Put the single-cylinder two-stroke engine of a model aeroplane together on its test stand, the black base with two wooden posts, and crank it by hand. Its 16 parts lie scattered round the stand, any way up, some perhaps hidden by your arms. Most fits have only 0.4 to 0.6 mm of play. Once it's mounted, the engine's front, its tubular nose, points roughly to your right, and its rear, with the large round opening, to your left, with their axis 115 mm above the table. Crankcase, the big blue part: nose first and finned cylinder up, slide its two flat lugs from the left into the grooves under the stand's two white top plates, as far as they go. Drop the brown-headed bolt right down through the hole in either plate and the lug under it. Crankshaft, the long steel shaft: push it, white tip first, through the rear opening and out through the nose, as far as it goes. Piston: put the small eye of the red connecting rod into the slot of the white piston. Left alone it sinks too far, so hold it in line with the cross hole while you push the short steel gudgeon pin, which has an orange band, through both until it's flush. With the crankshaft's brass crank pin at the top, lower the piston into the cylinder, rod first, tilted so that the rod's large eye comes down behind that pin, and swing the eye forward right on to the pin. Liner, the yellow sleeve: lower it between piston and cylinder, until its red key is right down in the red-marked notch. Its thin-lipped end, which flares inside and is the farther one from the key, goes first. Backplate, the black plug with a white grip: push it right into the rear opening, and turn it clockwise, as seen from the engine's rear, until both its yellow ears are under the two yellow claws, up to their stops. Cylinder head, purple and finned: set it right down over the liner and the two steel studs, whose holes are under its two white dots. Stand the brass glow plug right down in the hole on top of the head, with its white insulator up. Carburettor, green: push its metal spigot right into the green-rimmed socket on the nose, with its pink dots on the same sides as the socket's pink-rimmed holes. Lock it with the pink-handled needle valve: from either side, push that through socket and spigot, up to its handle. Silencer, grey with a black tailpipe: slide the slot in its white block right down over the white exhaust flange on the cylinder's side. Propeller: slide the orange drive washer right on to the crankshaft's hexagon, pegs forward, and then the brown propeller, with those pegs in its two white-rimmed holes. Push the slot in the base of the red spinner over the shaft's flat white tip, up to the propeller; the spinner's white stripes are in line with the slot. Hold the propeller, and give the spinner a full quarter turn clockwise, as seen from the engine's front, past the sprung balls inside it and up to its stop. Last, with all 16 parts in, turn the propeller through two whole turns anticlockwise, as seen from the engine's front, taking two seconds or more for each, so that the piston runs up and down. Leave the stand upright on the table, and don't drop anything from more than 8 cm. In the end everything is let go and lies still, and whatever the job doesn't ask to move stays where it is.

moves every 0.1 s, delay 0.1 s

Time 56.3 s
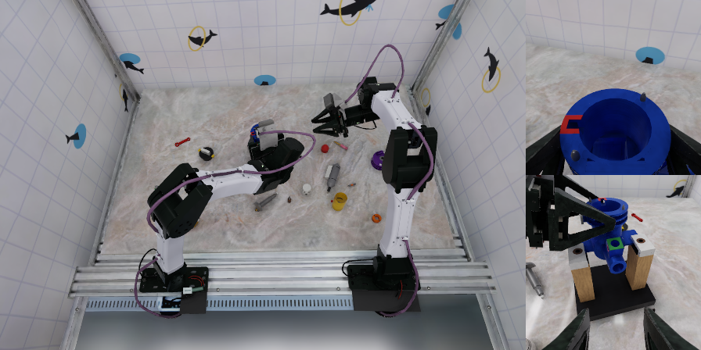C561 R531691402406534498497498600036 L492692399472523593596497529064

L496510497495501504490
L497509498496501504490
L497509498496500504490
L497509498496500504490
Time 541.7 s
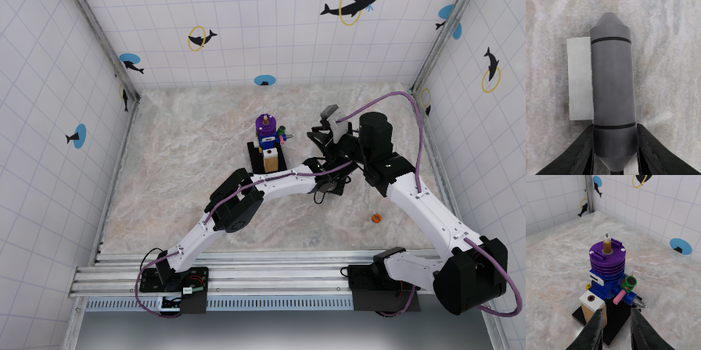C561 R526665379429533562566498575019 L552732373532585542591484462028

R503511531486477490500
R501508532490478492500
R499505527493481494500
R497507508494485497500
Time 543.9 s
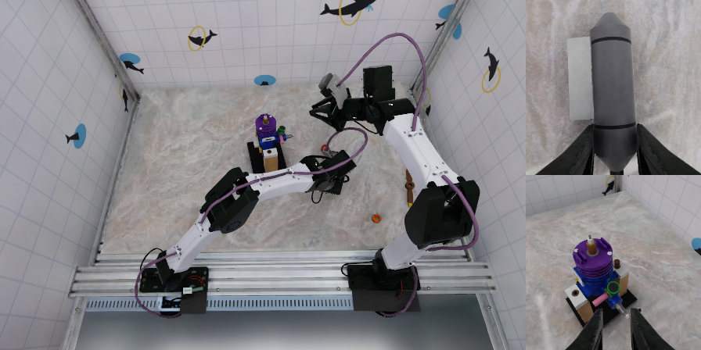C561 R528664395420546539544500590019 L548726371531586542591486462028

L430468474496521511490
L425474481494528514490
L428471496493536513490
L430467502492542512490
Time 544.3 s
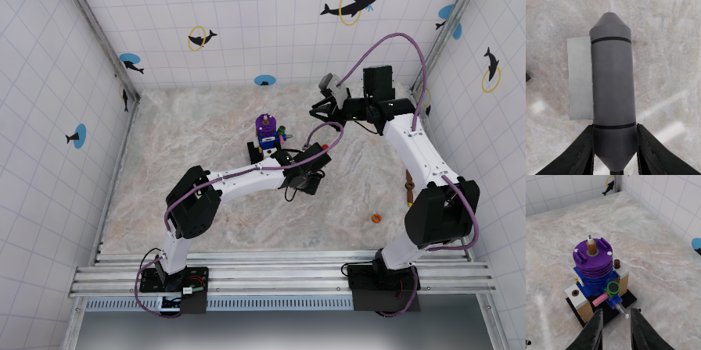C561 R528664395420546539544500590019 L526714366528589535586493449028

L434462499493547507490
L436458491493550504490
L443450483496551498490
L448444478498550493490
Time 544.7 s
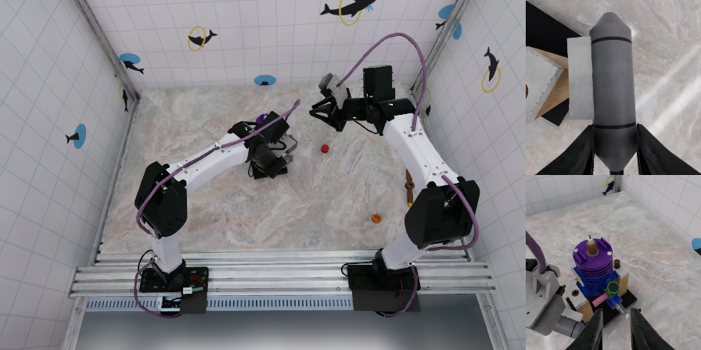C561 R528664395420546539544500590019 L502703372529593521565497424028

L455444477501544490490
L460448478502538488490
L480458484502532489490
L495466492500527490490
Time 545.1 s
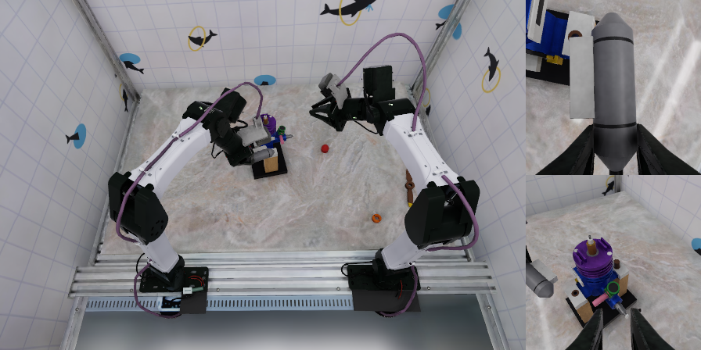C561 R528664395420546540544500590019 L484688371539591512536496407028

L516473512501521490490
L529482529500517491490
L532498533499513493490
L528508527497510494490
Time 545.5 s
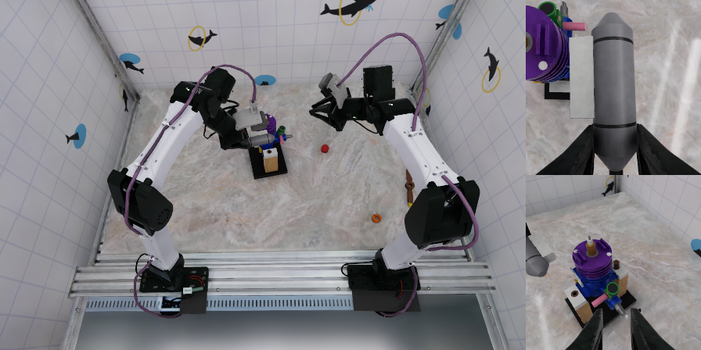C561 R528664395420545540544500590019 L486677379546588512521503402028

L519511512497507495490
L515510503497506494490
L512511498497505495490
L511516497496505495490
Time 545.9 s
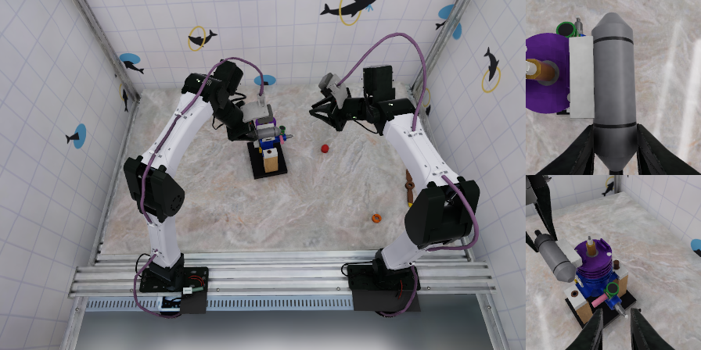C561 R527664395420545540544500590019 L490679385547588511518503402028

L510519496496505495490
L510519494496505495490
L506517493495504497490
L506509495497504497490
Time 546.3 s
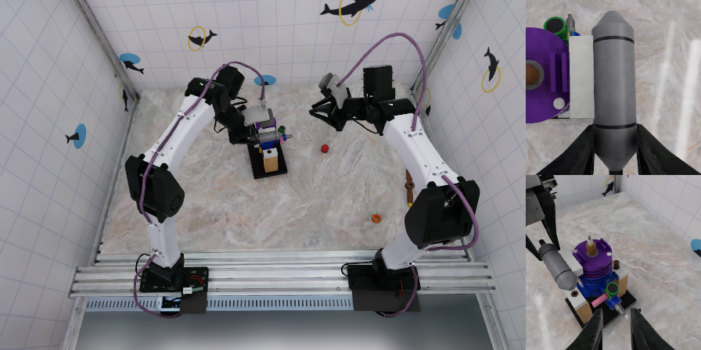C561 R527664395420545540544500590019 L490684384548587508516500401028

L507503496498503497490
L507503496498503497490
L507503496498503496490
L507503496498503497490
L507503496498503497490
L505503496498503497490
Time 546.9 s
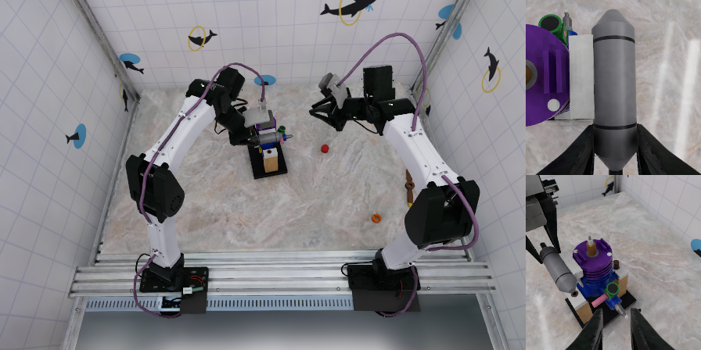C561 R527664395420545540544500590019 L491685384549587507516500401027

L505502497498503498490
L504501498
L503500500
L502500501
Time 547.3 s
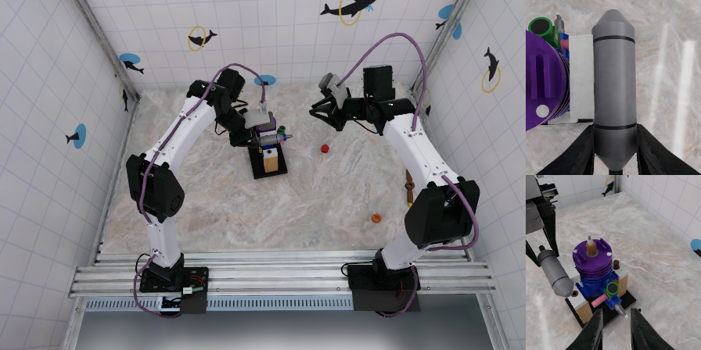C561 R528664395420545540545500590019 L491685383550586505514498401027

hold
hold
hold
hold
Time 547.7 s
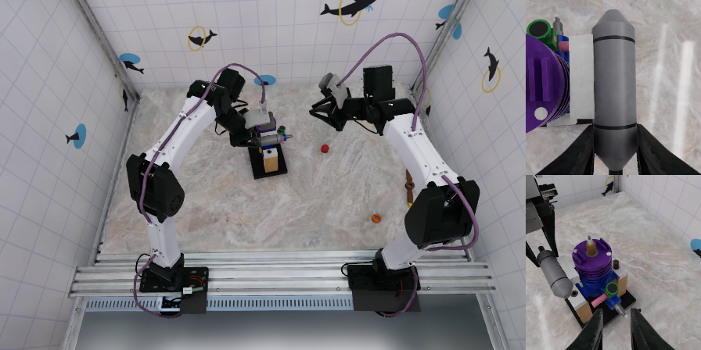C561 R528664395420545540545500589019 L492685383551586504513497401027

hold
L500498501
L500498500
hold
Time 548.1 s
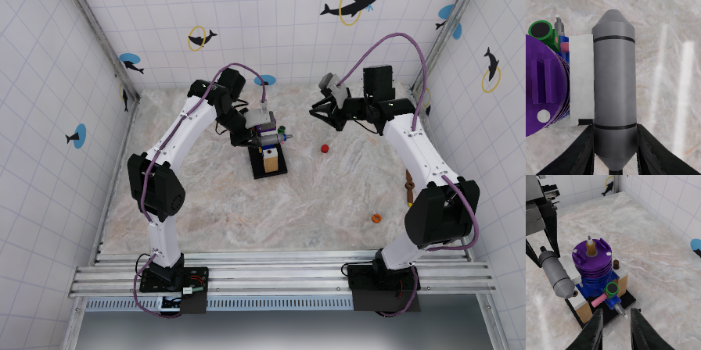C561 R528664395420545540545500589019 L492685383551586505513498401027

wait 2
L499503501501498501490
L499505502502496503490
L499505503502496503490
L497508502502495504490
L497511500502495505490
L497510499502496505490
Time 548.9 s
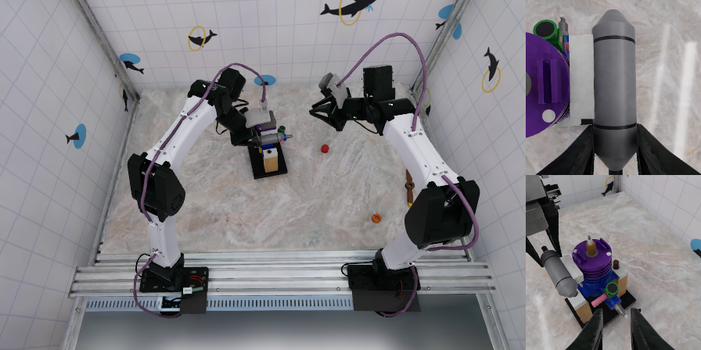C561 R528664395420545540545500589019 L492686384550587506515498401027

L497505500503496504490
L497500501503497502490
L496500501503497502490
L496500501503497502490
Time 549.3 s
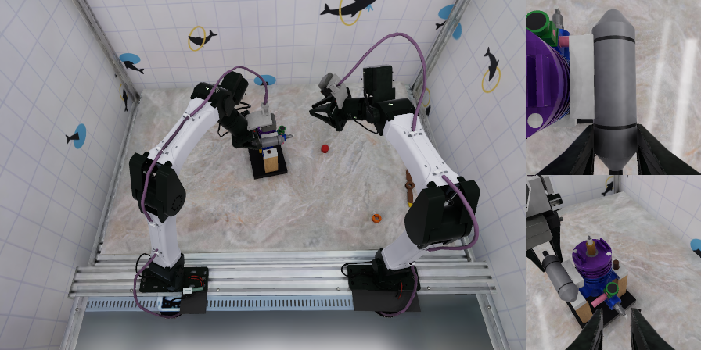C561 R528664395420545540545500589019 L492688383548587505516497401027

L496500501503497502490
L496500501503497502490
L496500501502498502490
L496500501
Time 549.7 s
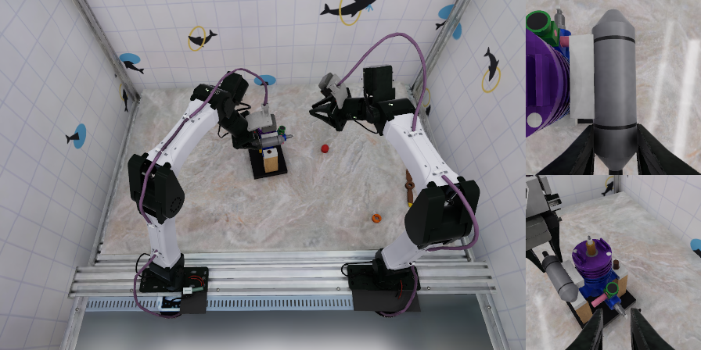C561 R528664395420545540545500589019 L492688383548587507517499401027

L496499501
L497499500
L498499500
hold
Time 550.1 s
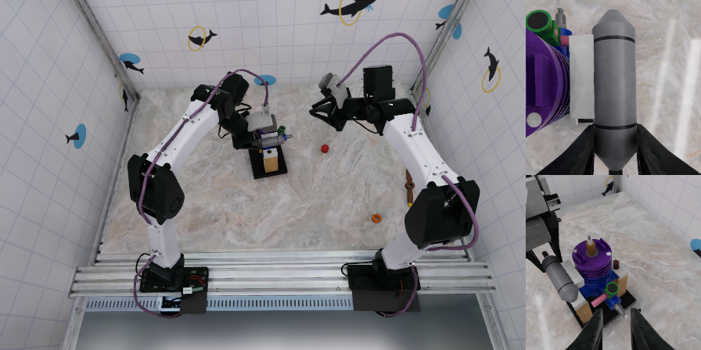C561 R528664395420545540545500589019 L492689383547588508517500401027

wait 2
L499500500
L499501500
L499502500
L498503500
L498505500
L498506500500499501490
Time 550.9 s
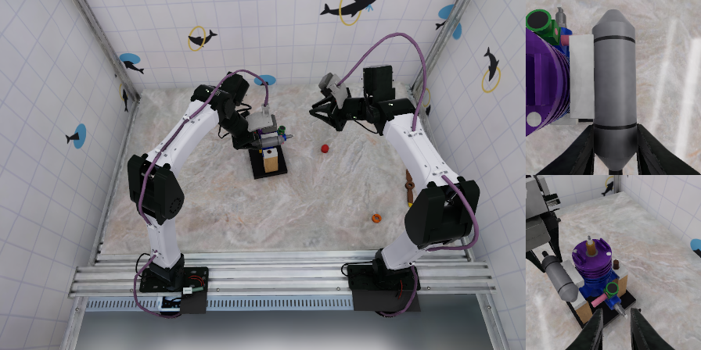C561 R528664395420545540545500589019 L492689383547588509517500401027

L498506501
L498505500
L498505500
L500504500
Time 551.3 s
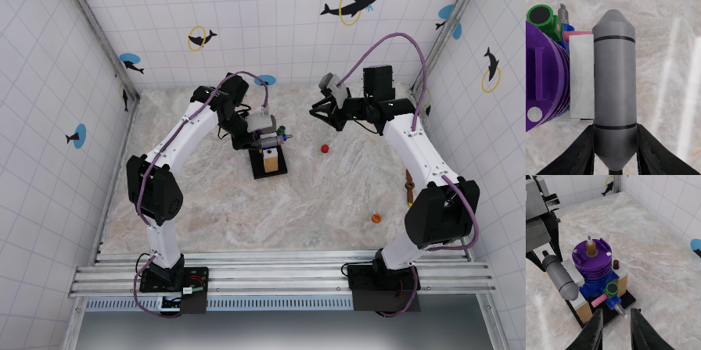C561 R528664395420545540545500589019 L491689384546588510518502402027

L501503500
L501502500
L501502500
L501502500
L501502499
L501502500
L501502499
L501502499
L501502500
L501502500
L501502500
L501502500
L501502500
L501502499
hold
L501502500
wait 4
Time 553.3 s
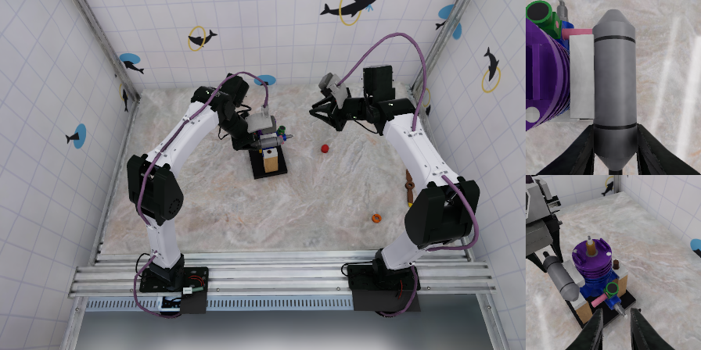C561 R528664395420545540545500589019 L491690384546589510518501402027

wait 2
L500502500
L501504500
L501505500
L501505500
L501504500
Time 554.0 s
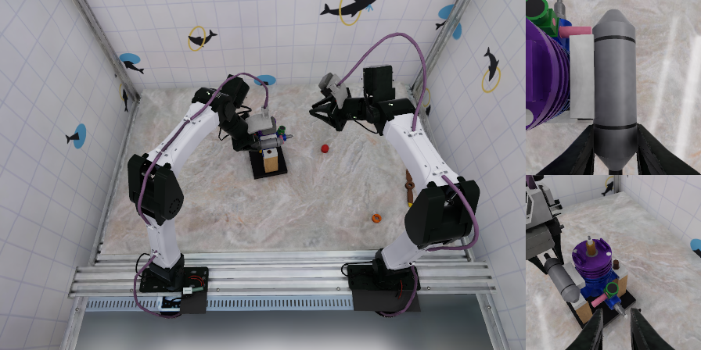C561 R528664395420545540545500589019 L491691384546589509518501402027

L501503500
L500503500
L500504500
L500500500
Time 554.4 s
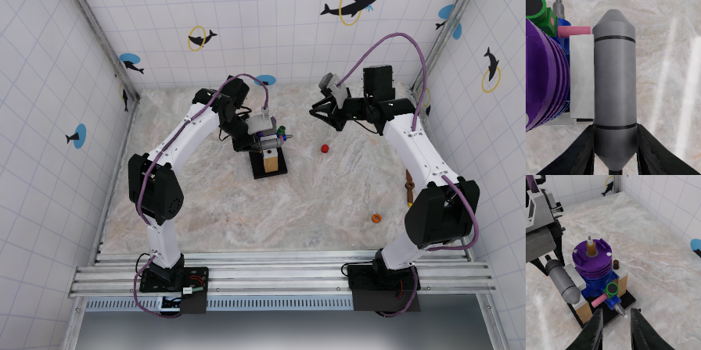C561 R528664395420545540545500589019 L491692384546588509518500402027

L500500500500500500490
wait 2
L500501501
L500502501
L500503501
L500504501
L500505501
L500507501
L500507501
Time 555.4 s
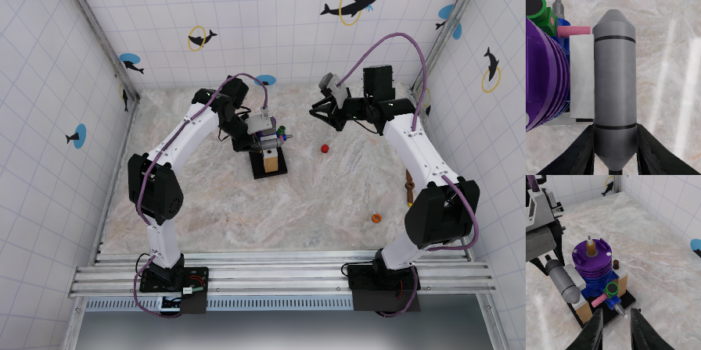C561 R528664395420545540545500589019 L491692384547588508518499402027

L500500500500500500490
hold
L500499500
hold
L500499500
L500500500
L499500500500500500514
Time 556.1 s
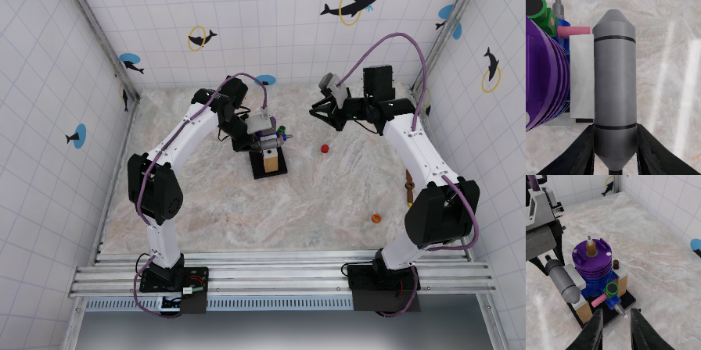C561 R528664395420545540545500589019 L491692384548588508518499402027

L500500500500500500512
L500500500500500500509
hold
hold
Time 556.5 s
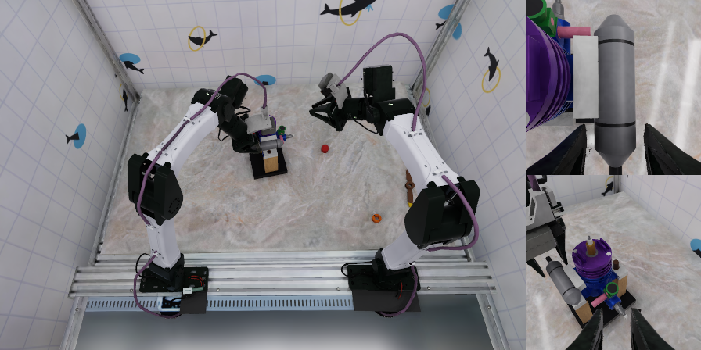C561 R528664395420545540545500589019 L491692384548588508518499402039

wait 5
R511502504501504499500 L490490494498500502500
R521504508502508499500 L481481489496500503500
R537512509501514498500 L477471492500498506500
R550520508500518497500 L475464497505497509500
R554524502499520497500 L479471487510497517500
R552524499499519497500 L480478476513496524500
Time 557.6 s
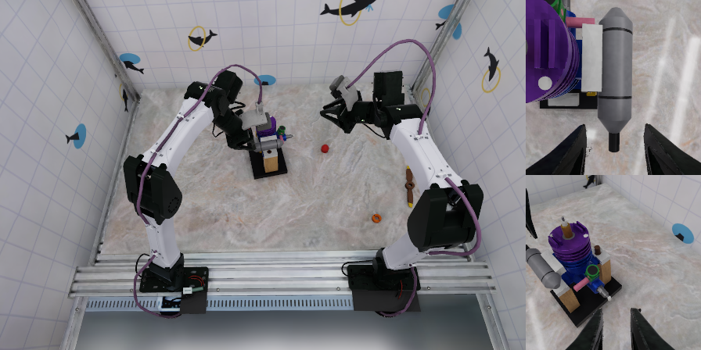C561 R538669397427548549555500583019 L487686383544589509521499402039

R541521496499516498500 L482482469516496529494
R532517496499512498500 L486480467518496530494
R519509498500508499500 L491482490520493529488
R511504499501505500500 L495487512522491528491
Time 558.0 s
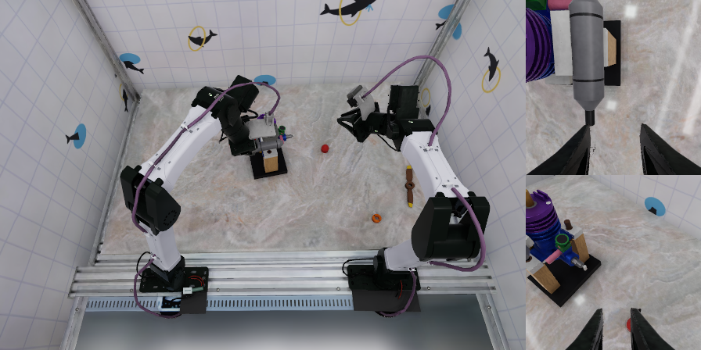C561 R550676396436551557567501574019 L487683375523595519519515403031

R506501500502503500500 L512488532525491523484
R505501499 L530490544526492520485
R505500499 L530495540523493515487
R505501498 L522497532519494512494
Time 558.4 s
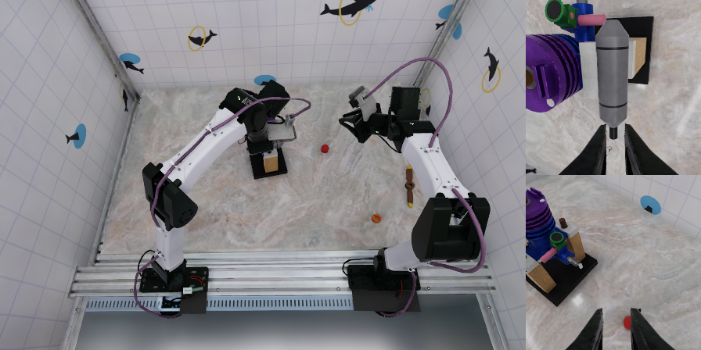C561 R551676396437551558568500573019 L496683381503593538517537408010

R505500499 L504496522514495508494
R503500500 L499492519512496505500
L496494516510497503500
L498498517509497502500
